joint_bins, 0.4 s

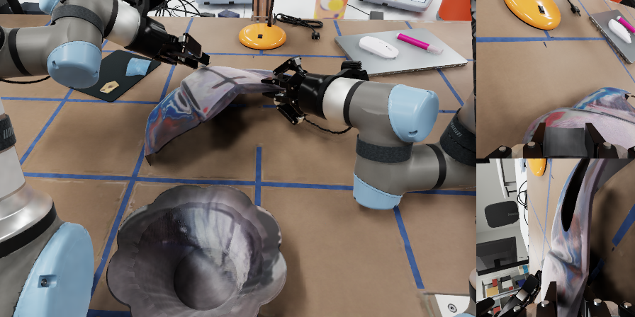R joints 99 -45 134 -246 -57 84, 507 -15 87, 67 65 -34, -33 -15 -93, 22. L joints -80 -118 -122 -8 42 20, 605 145 84, 38 -69 -62, -46 -72 52, 39. Camera -68 11 481, 68 5 -73, 6 -100 -1

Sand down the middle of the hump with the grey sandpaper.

128 128 128 128 128 128 1 123 133 120 145 137 128 0
